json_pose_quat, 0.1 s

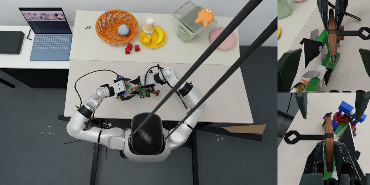R 276 21 203, -9 69 -72, 94 29 17, 12. L 264 76 201, 33 -85 -41, -94 -29 -17, 80. Camera -37 39 1046, 31 0 -95, 1 -100 1
{"right": {"position": [0.276, 0.021, 0.203], "rotation": [0.250, -0.524, -0.764, -0.282], "gripper": 0.012}, "left": {"position": [0.264, 0.076, 0.201], "rotation": [0.262, 0.647, -0.535, 0.475], "gripper": 0.080}}

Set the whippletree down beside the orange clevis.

{"right": {"position": [0.277, 0.021, 0.202], "rotation": [0.249, -0.524, -0.764, -0.282], "gripper": 0.000}, "left": {"rotation": [0.263, 0.648, -0.535, 0.475], "gripper": 0.077}}
